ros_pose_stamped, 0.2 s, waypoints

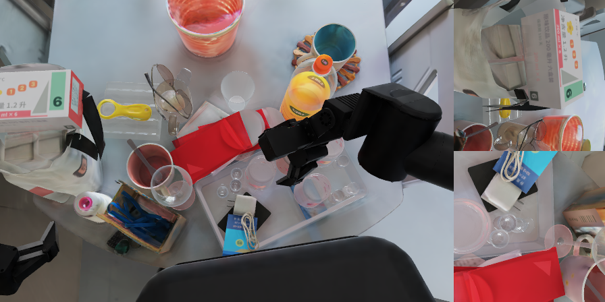R 309 -96 113, -12 49 -87, 97 26 1, 77. L 250 336 258, 77 -20 -60, -25 -97 0, 107. Camera 159 20 898, 23 -3 -97, -14 -99 0
right_pose: {position: {x: 0.3088, y: -0.0959, z: 0.1131}, orientation: {x: -0.588, y: -0.766, z: -0.161, w: 0.203}}
right_gripper: {position: 0.0771}
left_pose: {position: {x: 0.2503, y: 0.3363, z: 0.2580}, orientation: {x: 0.887, y: -0.112, z: 0.444, w: 0.059}}
left_gripper: {position: 0.1065}

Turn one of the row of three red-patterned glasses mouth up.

right_pose: {position: {x: 0.3054, y: -0.0835, z: 0.0925}, orientation: {x: -0.588, y: -0.766, z: -0.161, w: 0.204}}
right_gripper: {position: 0.0782}
left_pose: {position: {x: 0.2509, y: 0.3361, z: 0.2587}, orientation: {x: 0.887, y: -0.112, z: 0.444, w: 0.058}}
left_gripper: {position: 0.1066}
